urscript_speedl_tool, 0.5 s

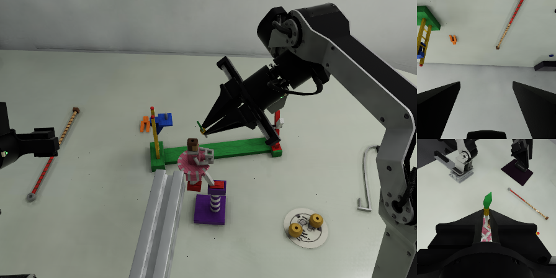R 0 400 383, -79 58 -22, -46 -32 83, 8. L -330 449 409, -4 58 81, -100 1 -5, 75. Camera 708, 0 75 67, 100 0 0

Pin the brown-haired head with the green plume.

speedl(in_tool([0.001, 0.043, 0.014, -0.13, 0.30, 0.62]), a=5) # right
rq_move(255) # right
speedl(in_tool([0.000, 0.000, 0.000, 0.00, 0.00, 0.00]), a=5) # left
rq_move(33) # left
